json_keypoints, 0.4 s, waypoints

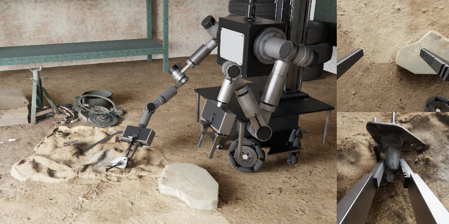R 569 -123 -17, 56 52 -64, 63 -77 -6, 24. L 397 405 243, 32 -1 -95, 0 -100 1, 92. Camera 976 1621 881, -32 -88 -34, -94 34 0
{"right": {"points": [501.6, -185.4, 60.3, 555.4, -106.5, -15.5, 583.1, -140.1, -18.3]}, "left": {"points": [358.6, 405.9, 356.8, 397.2, 349.3, 243.5, 397.1, 461.3, 242.9]}}

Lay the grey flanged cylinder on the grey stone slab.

{"right": {"points": [491.3, -187.6, 61.3, 546.0, -113.5, -16.3, 560.3, -128.0, -17.3]}, "left": {"points": [358.5, 405.9, 357.1, 397.2, 349.3, 243.8, 397.1, 461.3, 243.1]}}
